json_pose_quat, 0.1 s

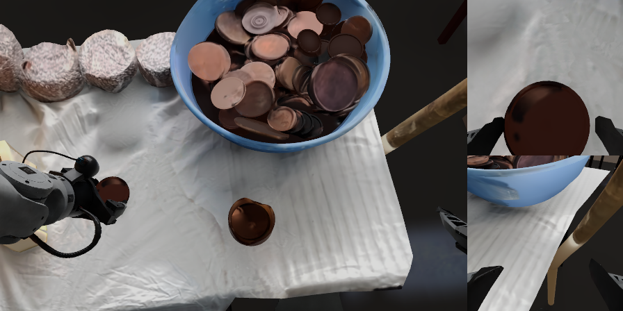R 251 -400 161, 73 32 -60, 39 -92 -2, 82. L 386 214 22, 31 -28 -91, -67 -74 0, 81. Camera 98 -4 812, 39 -5 -92, -13 -99 0
{"right": {"position": [0.251, -0.400, 0.161], "rotation": [0.098, -0.879, -0.172, -0.434], "gripper": 0.082}, "left": {"position": [0.386, 0.214, 0.022], "rotation": [0.076, 0.912, -0.350, 0.199], "gripper": 0.081}}

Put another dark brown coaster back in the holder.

{"left": {"position": [0.387, 0.212, 0.021], "rotation": [0.077, 0.911, -0.352, 0.200], "gripper": 0.082}}
